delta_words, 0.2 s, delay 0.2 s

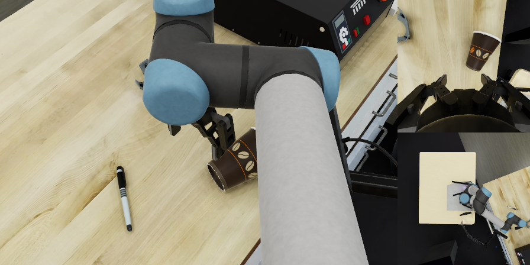R -1 665 491, 6 100 -6, 78 -8 -61, 85. Camera 773, 0 79 61, 100 -1 0

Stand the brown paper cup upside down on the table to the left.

R right 55 up 3 near 4 tipaway 4 cw 19 tipright 2 open 1
